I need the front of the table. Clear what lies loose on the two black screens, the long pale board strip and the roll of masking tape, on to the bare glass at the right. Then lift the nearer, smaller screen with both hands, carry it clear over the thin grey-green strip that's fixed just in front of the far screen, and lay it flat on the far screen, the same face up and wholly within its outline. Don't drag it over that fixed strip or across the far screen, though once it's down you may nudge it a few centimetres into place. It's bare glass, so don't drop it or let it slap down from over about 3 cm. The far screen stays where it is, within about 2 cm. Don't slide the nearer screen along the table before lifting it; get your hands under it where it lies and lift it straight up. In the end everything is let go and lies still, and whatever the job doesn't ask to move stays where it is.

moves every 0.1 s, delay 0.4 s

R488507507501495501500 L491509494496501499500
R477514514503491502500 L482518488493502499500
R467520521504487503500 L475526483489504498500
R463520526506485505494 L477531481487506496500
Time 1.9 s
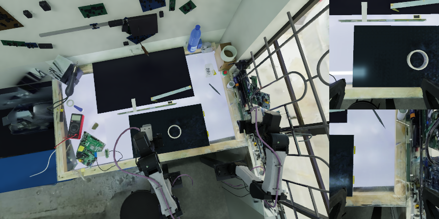C579 R611744282492589545598500518089 L480743260493589546598498517090

R461517530508484506494 L479531480487508495500
R460516532509484506500 L481531479487509495500
R458515532509483506500 L482530478487509495500
R457515532510483507500 L482530479487509495500
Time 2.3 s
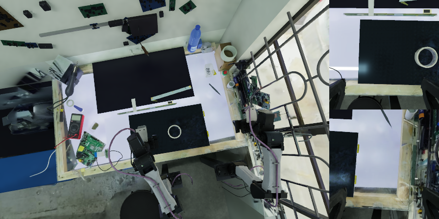C579 R605749284488589544597501526088 L473748257492591540598500520090

R458515531510483507500 L482530478487509494500
R457515530509482507493 L481530477486509494500
R456514530509482507493 L481530476486508495500
R456515529509482507500 L480530476486508495500
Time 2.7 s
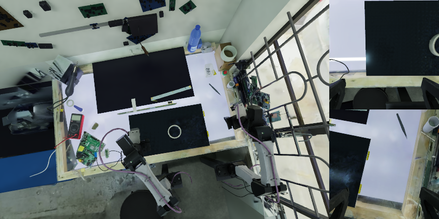C579 R594756291478587544592503539084 L463757251495596529599500516090

R456516528509482507500 L480530475486508496500
R456515527509482508500 L479529475485508496500
R455515527509481508500 L478529476485507496500
R455515526509481508493 L486520482489506496500
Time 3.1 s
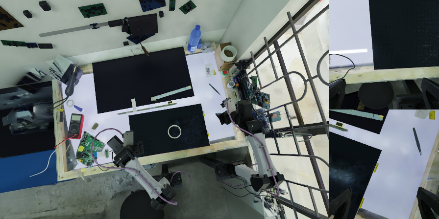C579 R584763299468584544585504553078 L454766246500598517599498512090

R454515526509481508493 L494510488494504497500
R454513526509481508500 L500500494498503499500
R454510526510481508500 L503497496
R453506528511481508500 L504497496
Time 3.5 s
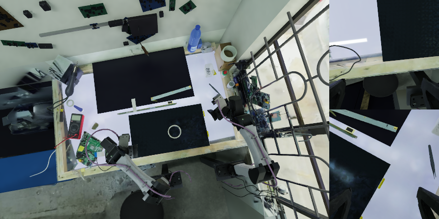C579 R573770307458580542575505566076 L447775240504600504600496507090

R453504528512480509500 L504497496
R452505528511480509493 L504497495
R453507526510480509493 L505497495
R453508524510480509500 L505497495
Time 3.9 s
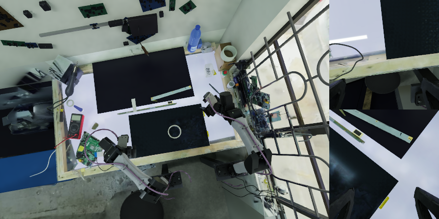C579 R562780313449578537564506577071 L445777239504600501600496505090

R453509523509480509500 L505497495
R454510522509480509500 L505497495
R454510521509480508500 L505497495
R454511519508480508493 L505497496
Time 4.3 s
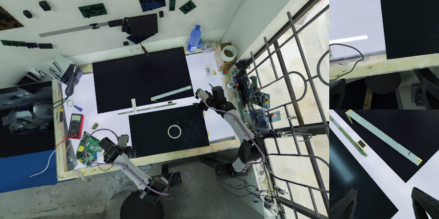C579 R550785322440573532551504586065 L445777239504600501600496505090

R454512518508480508493 L505498496
R457512515506481508500 L504498497
R468510507504485506500 L503498497
R474509503502486505500 L503497497
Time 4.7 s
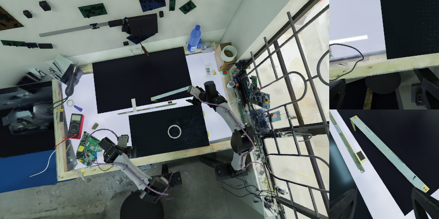C579 R539792330432568526536500593063 L445777239504600501600496505090

R477508501501488505500 L503498497
R476507502501488505500 L503498498
R479510498500489504500 L503498498
R481510495499490503500 L503498498
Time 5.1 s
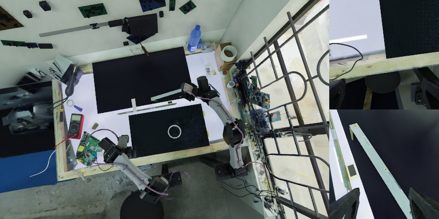C579 R529796337426563522524495597058 L445777238505600501600495504090

R483509494498491503500 L503498498
R484507495498492503500 L503498498
R485506495498492503500 L503498498
R486507495498492503500 L503498498
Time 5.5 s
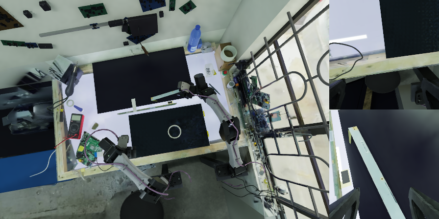C579 R524798341423561518516491598058 L445777238505600501600495504090

R487508494498493503500 L502498499
R489508492498494503500 L502498499
R491507490497495503500
R491505491497495503500
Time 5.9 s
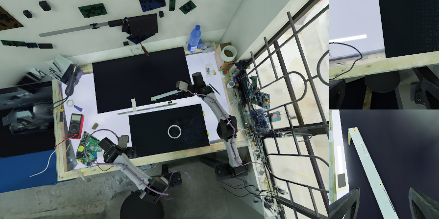C579 R521799342422560515511490599058 L445777238505600500600495504090

R492505491498495503500
R492504492498496502500
R492505492498496502500
R492504492498496502500
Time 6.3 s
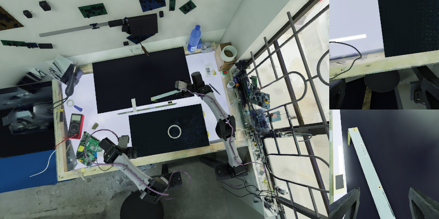C579 R520800343421560514510490599058 L446777238505600500600495504090

R492504492498496502500
R493504493498496502500
R493504493498496503500
R493504493498496503500
R493504493498496503500
R493504493498496503500
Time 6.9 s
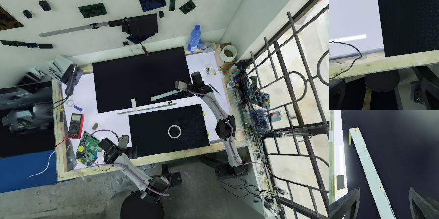C579 R520800342421560513509490599058 L446777237505600500600495504090

R493504493498496502500
R493504493498496502500
R493504493498496502500
R493505493498497503500
R493505493498497503500
R493504494498497502500
R494505495498497502500
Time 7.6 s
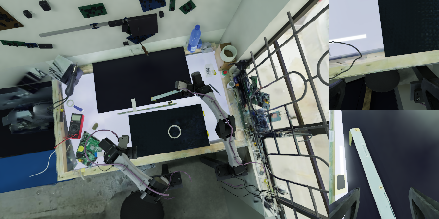C579 R520800342421560513509490599058 L446777237505600500600495504090

R494505495498497502500
R495504495498498502500
R495502495499498502500
R495501495499498502500
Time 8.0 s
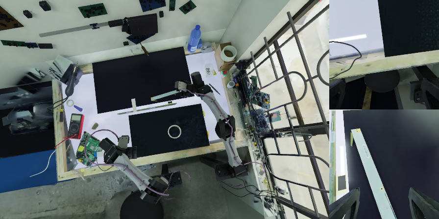C579 R519800342420559512508491599058 L446777237505600500600495504090

R495501495499498502500
R488510494499496502500
R482518493499495502500
R479523493499494502500
R480523491498494502500
R484517492499495502500
R489511494499496502500
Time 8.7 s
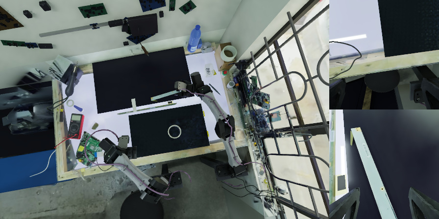C579 R518802342420559511507491599058 L446777237505600500600495504090

R493507497500497502500
R494507498500497502500
R495510496499498502500
R495511496499498502500
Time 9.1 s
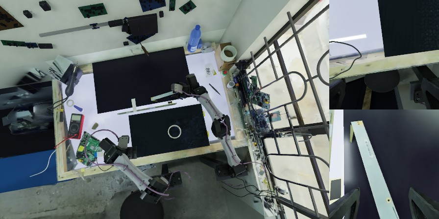C579 R513809340420560508504492600058 L446777237505600500600495504090

R495512495499498502500
R495512495499498502500
R495512494498498502500
R495510494498498502500
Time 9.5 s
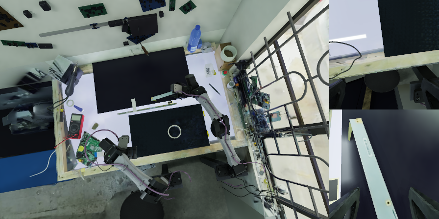C579 R513811341420560508503491600058 L446777237505600500600495504090

R495509495498498502500
R495509494498498502500
R495509494498498502500
R495507494498498502500
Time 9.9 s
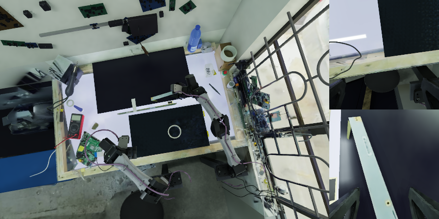C579 R513812341420559508503491600058 L446777238505600500600495504090

R495507494498498502500
R495507494498498502500
R495507494498498502500
R495507494498498502500
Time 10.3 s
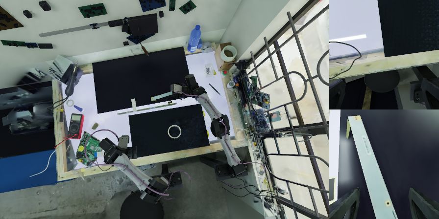C579 R513812341420559508503491600058 L446777238505600500600495504090

R495507494498498502500
R496507493498498502500
R496507494498498501500
R498506496
R498503498
R499503498
R499502499
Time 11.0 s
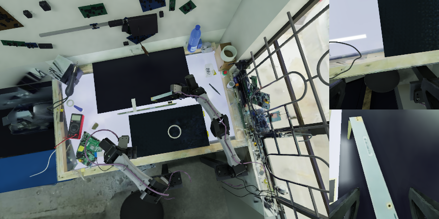C579 R512813340419558507502491600058 L446777238505600500600495504090

R499503499
R499502499
R499502499
R499503499
R499502499
R499503499
R499503499
R499503498
R499504499499500500488
R499506499499500499488
R500506499499500499460
R500505499499500499465
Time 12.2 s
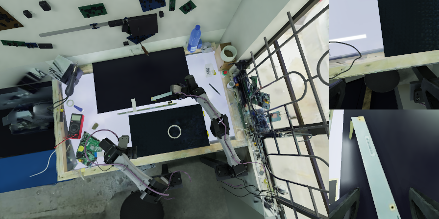C579 R512813340419558506502491600058 L446777238505600500600495504090

R500505500499500499481
R501504500499501499490
R501504500499501499490
R501504499499501499490
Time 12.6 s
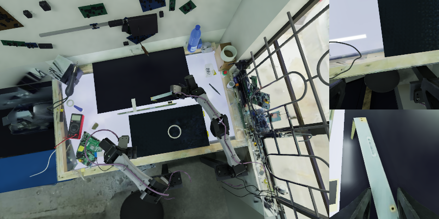C579 R511813339418557506501492600026 L446777238505600500600495504090

R501504499
R501504499
R502492499
R502481499
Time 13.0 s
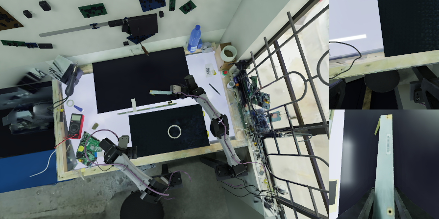C579 R511813340418557506501492600022 L446777238505600500600495504090

R505466495
R508453491
R512438486
R515424485503501500490
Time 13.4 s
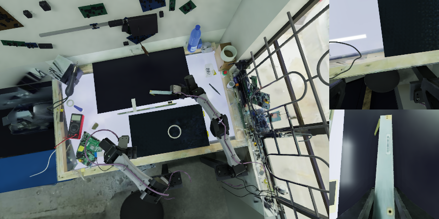C579 R511813340418557506501491600022 L446777238505600500600495504090

R511432492506501502490
R506448500506501502490
R504469504505501501490
R504483504503501500490
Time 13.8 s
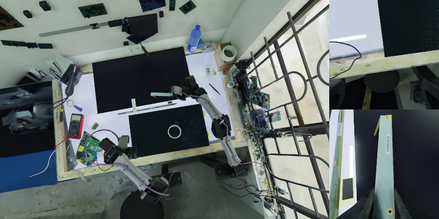C579 R514809335420560502501498600022 L446777238505600500600495504090

R504484505
R504484505503501500490
R504484505503501501490
R504484505503501501490
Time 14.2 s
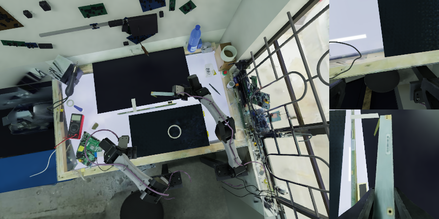C579 R515798333419558504501495600022 L446777238505600500600495504090

R504484505503501501490
R503484505503501501490
R503484505503501501490
R503484505503501501490
R504484505503501501490
R504484505503501501490
R503484504503501501490
R502484504503500501490
R502484504503500501490
R502484504503500501490
R501484504504500501490
R501484504504500501490
R501484504503500501490
R501484504503500501490
R501485504503500501490
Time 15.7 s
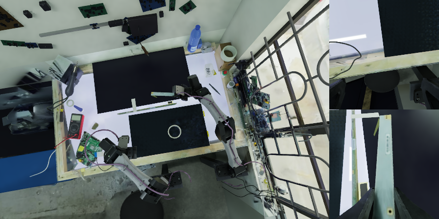C579 R515798332419559503501496600022 L446777238505600500600495504090

R501487503503500501490
R501488503
R501488503
R516489500502506501490
R531490498502512501490
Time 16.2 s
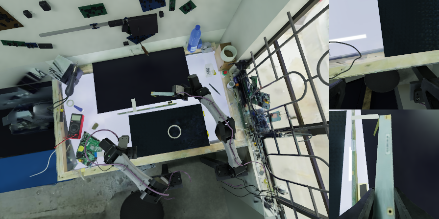C579 R515797333419559503500495600022 L446777238505600500600495504090

R542488498502516501490
R543476509507519502490
R541471515510521503490
R539474512509520503490
R540480509507520503490
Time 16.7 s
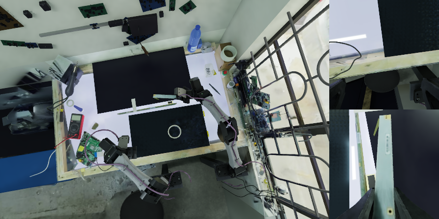C579 R520801328421561503505501600021 L446777238505600500600495504090

R541483509506521503490
R542484509506521502490
R543483509506521502490
R543481509507521502490
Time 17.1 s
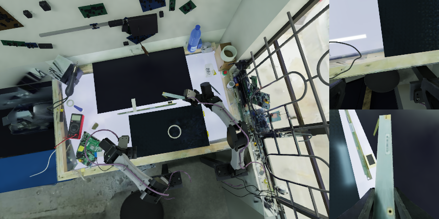C579 R533799326423561517520499598021 L446777238505600500600495504090

R543482507506520502490
R544484507506521501490
R545485506506521501490
R545486505505521501490
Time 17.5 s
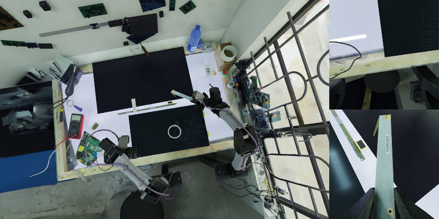C579 R548800324428561532540500592021 L446777238505600500600495504090

R546486505505521501490
R547486506505521501490
R546487505505521501490
R546487504505521500490
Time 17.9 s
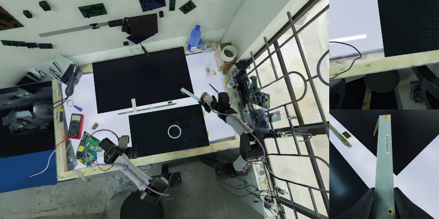C579 R562799323435561545556499583021 L446777238505600500600495504090

R547488503505521500490
R546488502505520500490
R543499503505519500490
R538509503505517500490
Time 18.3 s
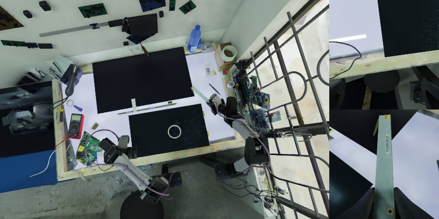C579 R576799321444562556571500571021 L446777238505600500600495504090

R528510504504513500490
R518514506504509500490
R510517509505506500490
R507522507504505500490
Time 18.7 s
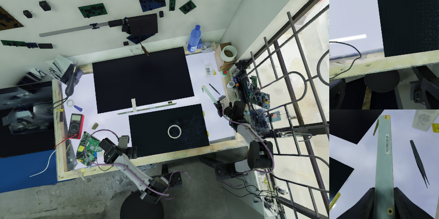C579 R589801319455562565582500557021 L446777238505600500600495504090

R506520505503504499490
R506512507504504499490
R506507508505503499490
R506505506504503500490
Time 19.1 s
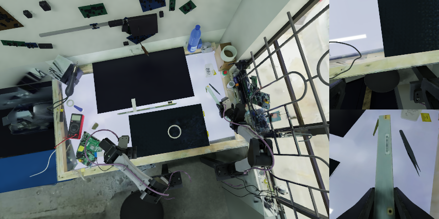C579 R593806319459561568586500552021 L446777238505600500600495504090

R505507504503503500490
R505508503503503500490
R505508503502503500490
R505509503502503500490
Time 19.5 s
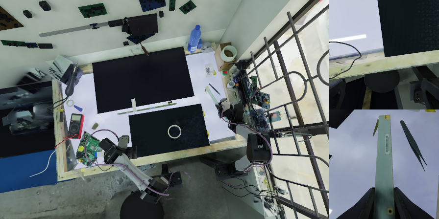C579 R594811319460561569586499551021 L446777238505600500600495504090

R505507502502503500490
R505506501501503500490
R505505500500503500490
R505505500499503500490
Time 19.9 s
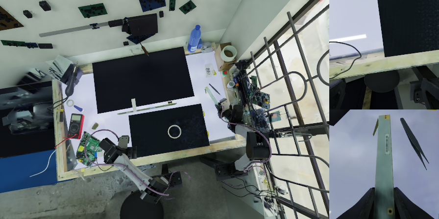C579 R594813320460560570586498551021 L446777238505600500600495504090

R505505500499503500490
R505505500499503500490
R505505500500503500490
R505505500500503500490
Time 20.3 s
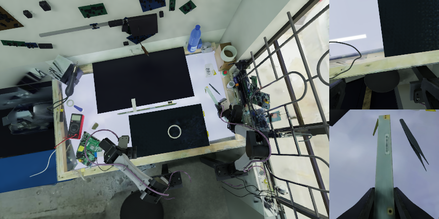C579 R594814320460559570586498551021 L446777238505600500600495504090

R505505499499503499490
R504504499499503499490
R504504499
R504504499
R505504499499503499490
R505504499499503499490
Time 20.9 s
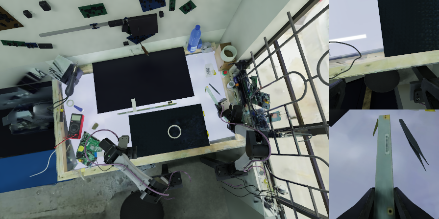C579 R594814321460558571586498551021 L446777238505600500600495504090

R504504498
R503504498
R503504498
R503504498
R503504498
R503504498
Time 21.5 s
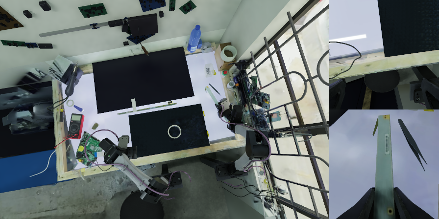C579 R594814321461558571587497550021 L446777238505600500600495504090

R503504498
R502504498
R502504498
R501503498
R501504498
R501504498499500500522
R501503498499500500522
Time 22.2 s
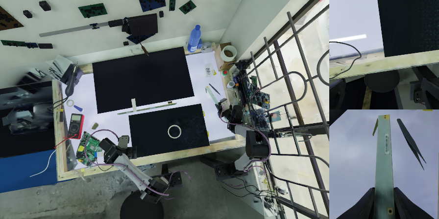C579 R594814321461558572587497549021 L446777238505600500600495504090

R501504498499500500515
R499504497
R499504497
R499504497
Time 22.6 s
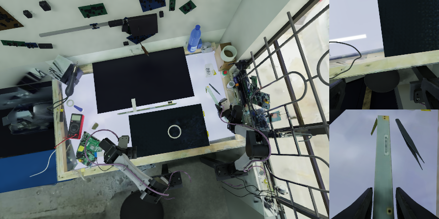C579 R595814321462558572588497548034 L446777238505600500600495504090

R499482497
R499461497
R489447491496498498500
R479437489497496496500
